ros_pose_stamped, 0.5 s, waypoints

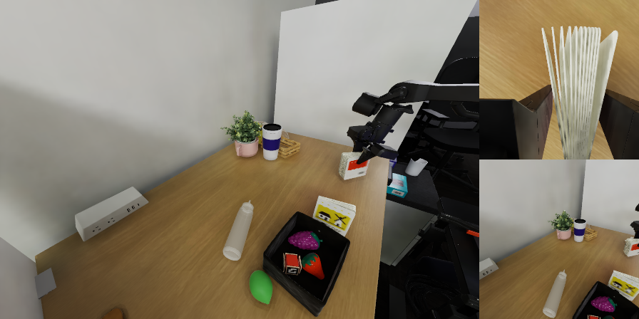R 476 -131 308, 21 16 -96, 59 -81 0, 28. Camera 491 538 652, 54 -66 -53, -79 -61 -4
pose: {position: {x: 0.4755, y: -0.1311, z: 0.3078}, orientation: {x: -0.943, y: -0.306, z: -0.127, w: 0.042}}
gripper: {position: 0.0276}

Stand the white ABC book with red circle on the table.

pose: {position: {x: 0.4957, y: -0.1788, z: 0.3124}, orientation: {x: -0.987, y: -0.036, z: -0.157, w: -0.004}}
gripper: {position: 0.0199}
